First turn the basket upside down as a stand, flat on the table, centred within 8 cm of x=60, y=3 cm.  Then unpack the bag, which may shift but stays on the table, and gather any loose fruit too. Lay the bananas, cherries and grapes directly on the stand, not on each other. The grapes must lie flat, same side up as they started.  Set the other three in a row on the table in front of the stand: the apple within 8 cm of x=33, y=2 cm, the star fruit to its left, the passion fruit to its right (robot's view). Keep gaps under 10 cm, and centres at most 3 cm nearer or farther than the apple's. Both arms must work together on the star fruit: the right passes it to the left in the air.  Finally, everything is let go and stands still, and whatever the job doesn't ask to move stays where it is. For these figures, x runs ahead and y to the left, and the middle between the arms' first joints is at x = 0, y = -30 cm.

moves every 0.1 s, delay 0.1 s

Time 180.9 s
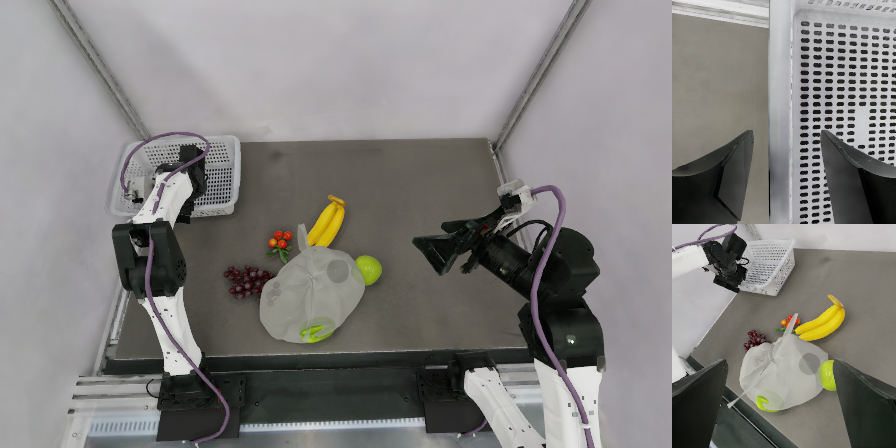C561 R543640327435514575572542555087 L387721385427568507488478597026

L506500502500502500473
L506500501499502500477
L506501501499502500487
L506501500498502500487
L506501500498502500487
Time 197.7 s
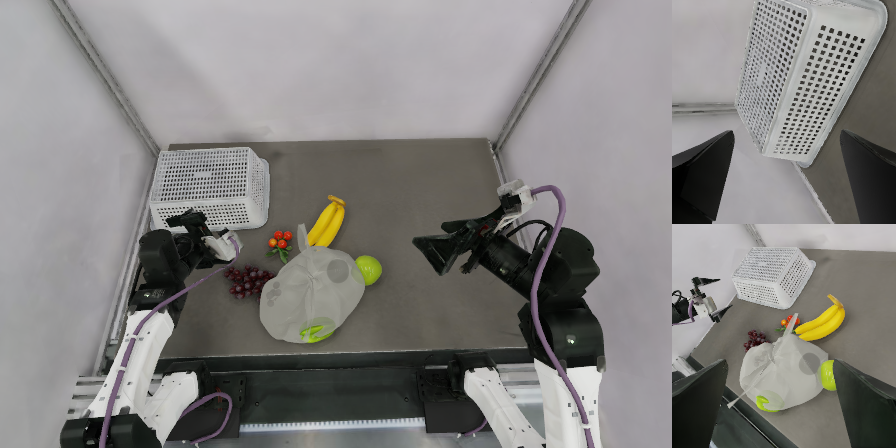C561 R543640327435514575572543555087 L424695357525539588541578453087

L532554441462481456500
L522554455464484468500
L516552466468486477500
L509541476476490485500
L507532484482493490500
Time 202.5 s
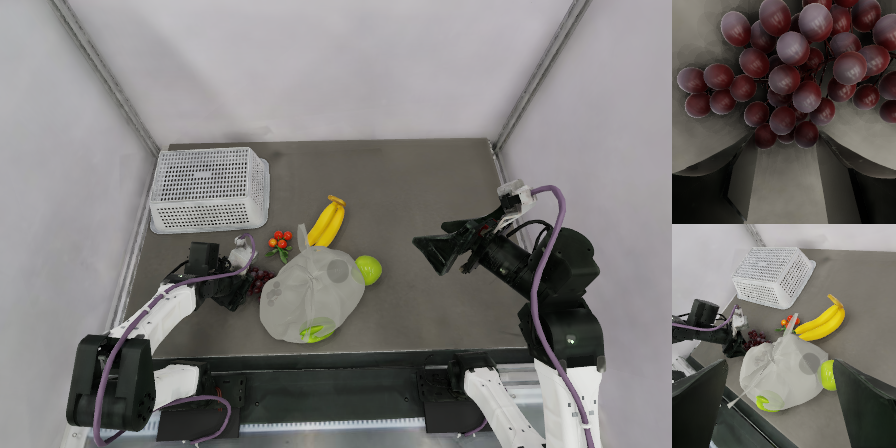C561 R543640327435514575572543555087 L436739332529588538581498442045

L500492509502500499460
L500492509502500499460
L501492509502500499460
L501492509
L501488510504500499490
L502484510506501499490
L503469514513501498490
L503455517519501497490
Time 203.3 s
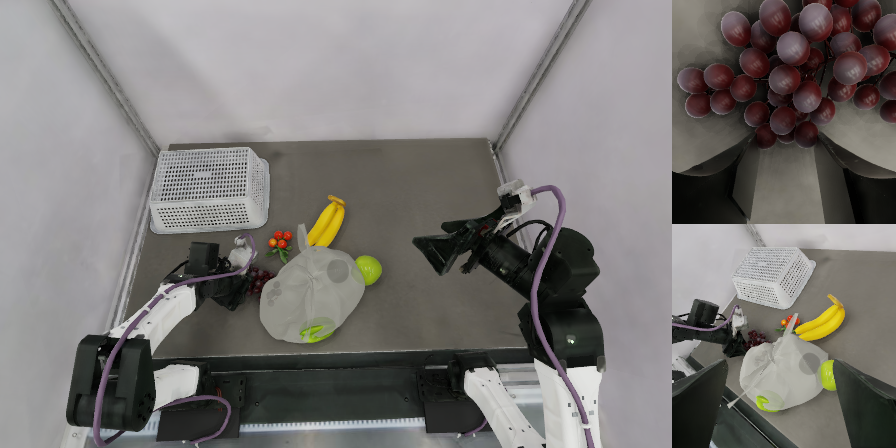C561 R543640327435514575572543555087 L436739332529588539581499442043

L502436527523497497490
L500426533522493496490
L494422548514485496490
L488419562508478495490
L480427576501470495490
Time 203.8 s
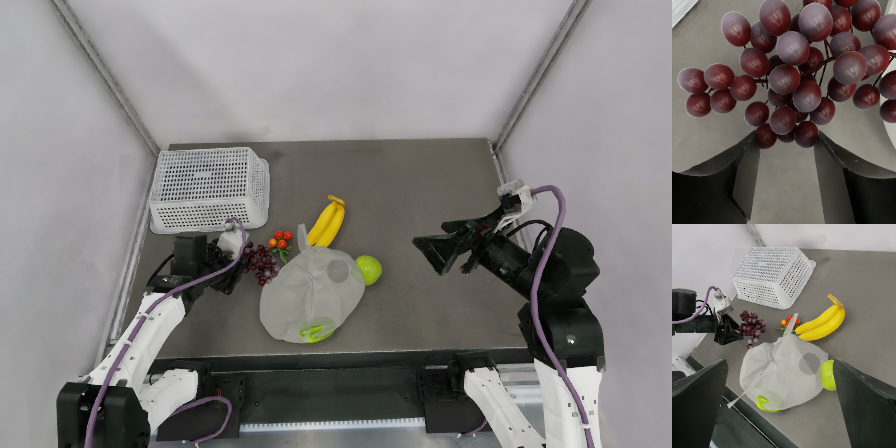C561 R543640327435514575572543555087 L437717343528575560585509448043

L474440582495465494490
L466457582491461494490
L462466580490459493490
L462476568492462494490
L464482557494465495490
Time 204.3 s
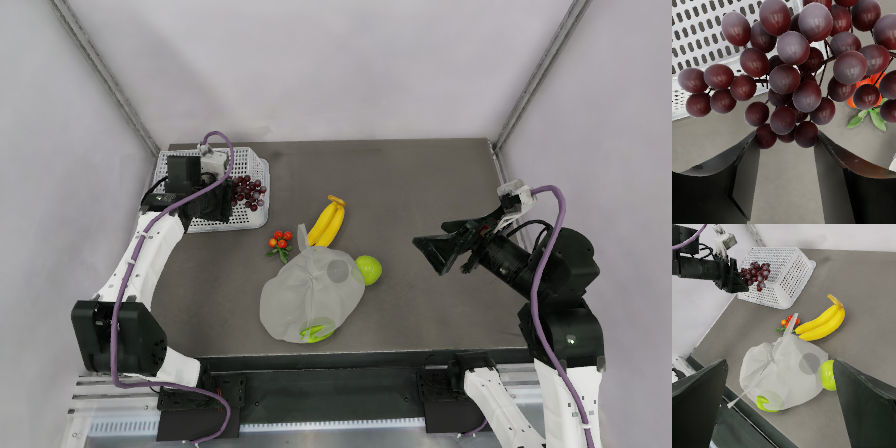C561 R543640327435514575572543555087 L427697381507577563599500488043

L471489536495472496490
L476491523496479497490
L482491510498486499490
L486489504500491500490
L489488502502494501490
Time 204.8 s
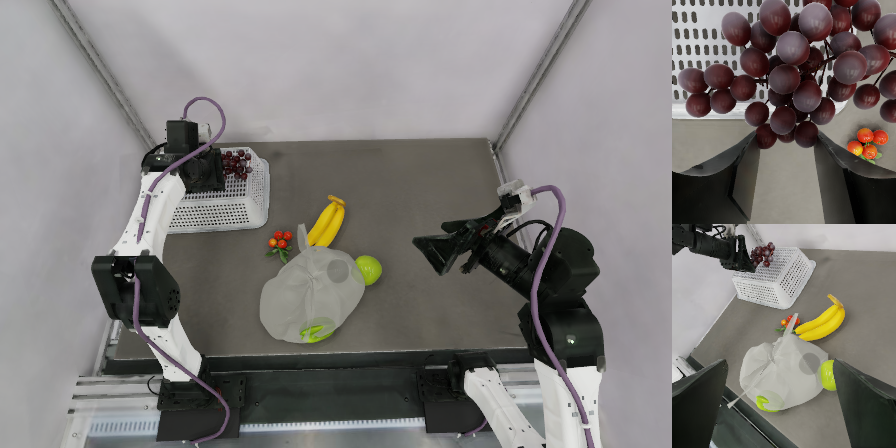C561 R543640327435514575572543555087 L422698391497581558599496511043

L490487502502496501490
L490486503503497501490
L491486504503497501490
L491486505504497501490
L491486505504497501490
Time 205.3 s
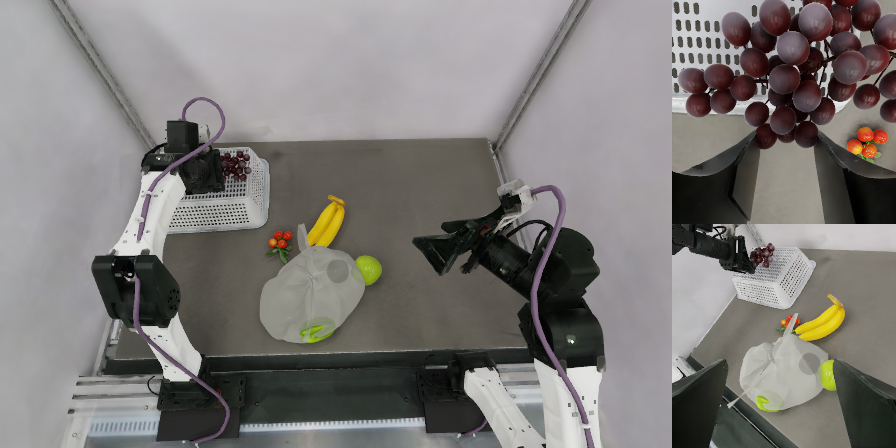C561 R543640327435514575572543555087 L422698390496582557599496513043

L491486505504498501490
L490486505504498502490
L491486505504498502490
L491486505504498502490
L491486505504498501490
L491486505504498501490
L491486505504498501490
L491486505504498501490
L491486505504498501490
L492486505504498501490
L494488504503499501490
L497492502
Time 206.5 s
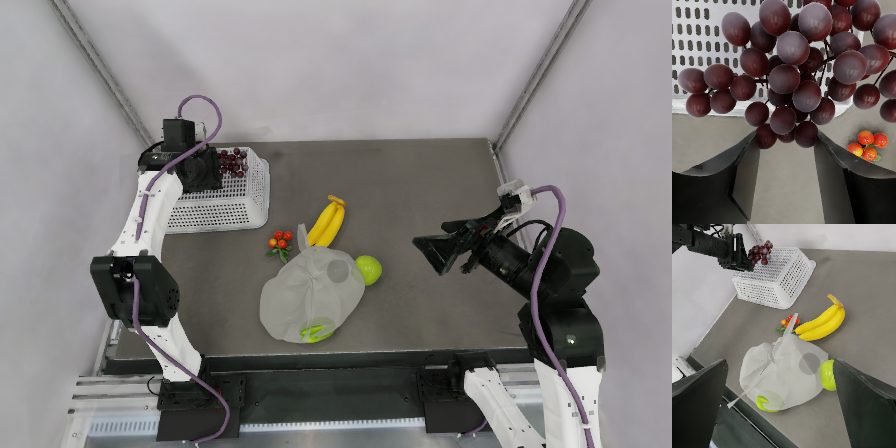C561 R543640327435514575572543555087 L420696391495580559599496515043

L499496500
L499497499
L499497499
L499497499
L499497499
L499501500
L498505501499500501490
L498514502496500502490
L498523504494500502490
L498534505491500502490
L498542504489501501490
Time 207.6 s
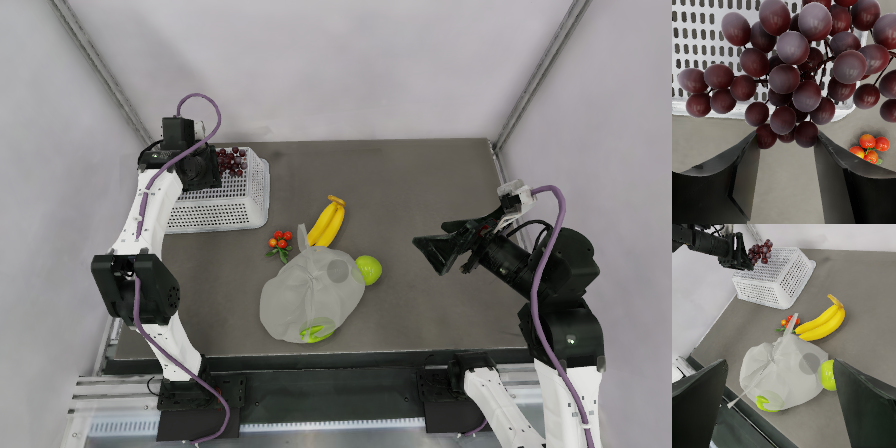C561 R543640327435514575572543555087 L419698392494581558599497515043

L499539501490501501490
L499533500491501501490
L499523499494501501490
L499518499495501501490
L499512499497501501490
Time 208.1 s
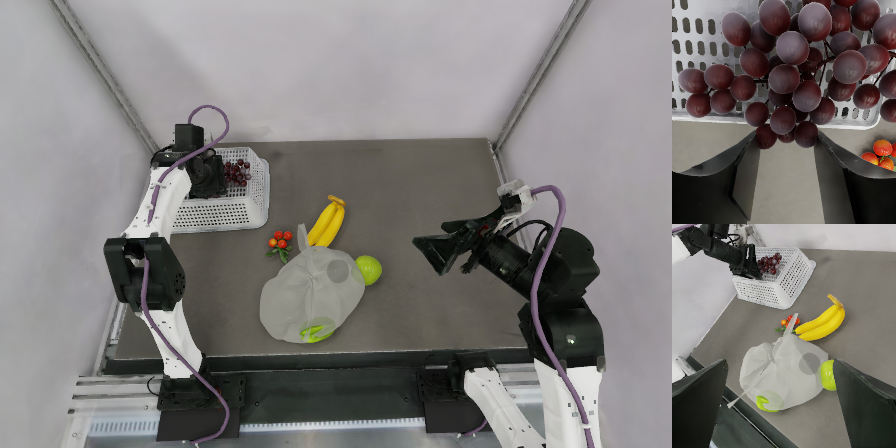C561 R543640327435514575572543555087 L419710393494587549599498516043

L499510499497501501490
L499508499498501501534
L499507499498501501534
L499507499498501501532
L499507499
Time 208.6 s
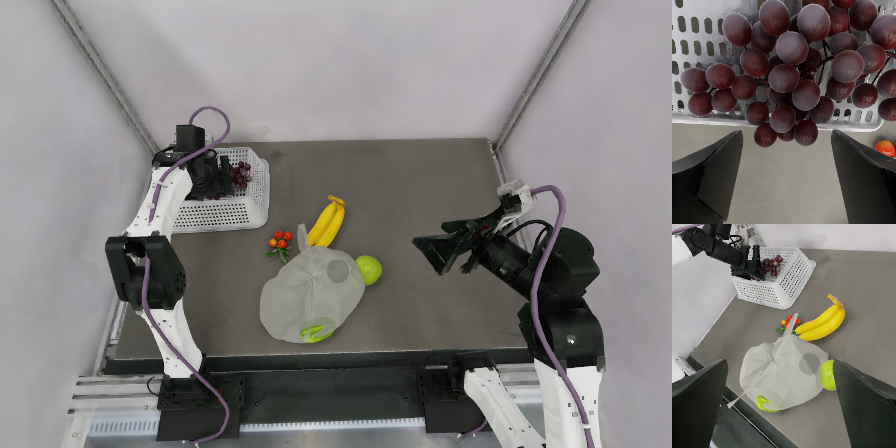C561 R543640327435514575572543555087 L419711393494587548599498516074

L499507499
L499507499
L499507499
L499503499
L500497499500501501500
L500481498504500500500
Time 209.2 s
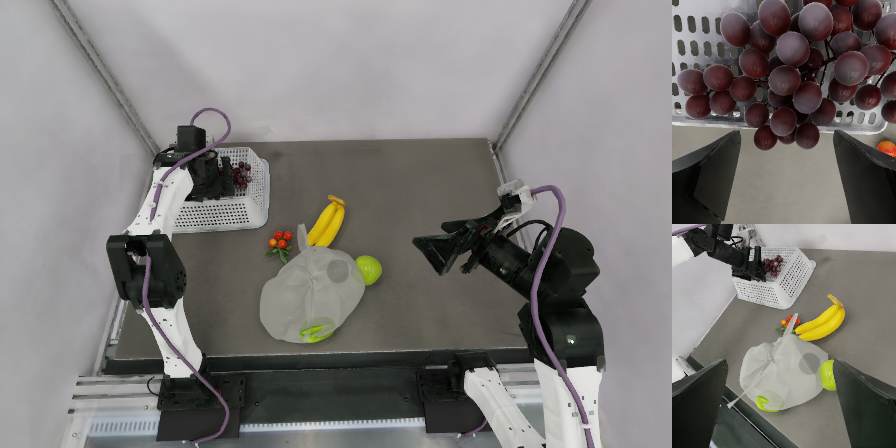C561 R543640327435514575572543555087 L419712393494588547599499515076

L500468497508500500500
L503449495513501500500
L507431494519502500500
L522429494525506500500
L537438494528510500500
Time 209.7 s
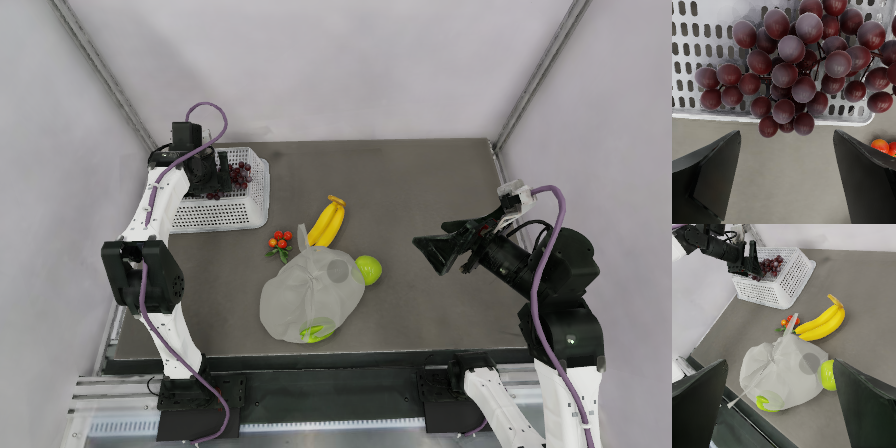C561 R543640327435514575572543555087 L419700393493581558599497515076

L560469492528516499500
L580493493528522499500
L587511487529524498500
L586513484530524497500
L572512483528521496500
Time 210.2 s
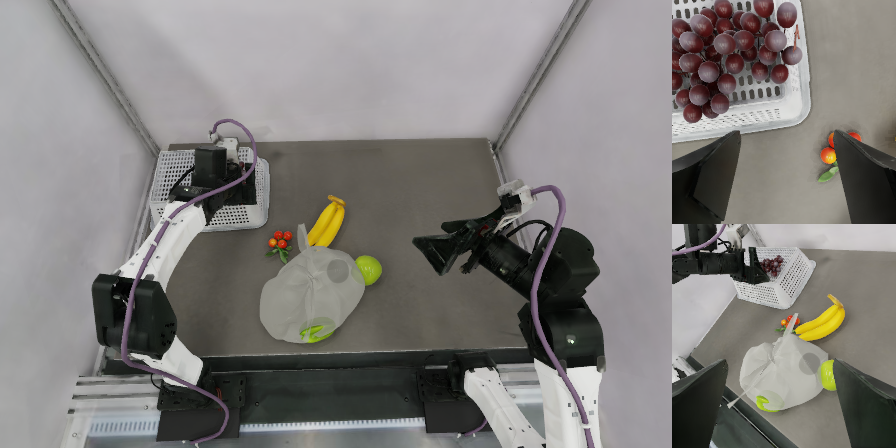C561 R543640327435514575572543555087 L445704385509566575599497490076

L560508485526518495500
L542509491520512496500
L530513493513509497500
L519508497509506498500
L514508498506504499500
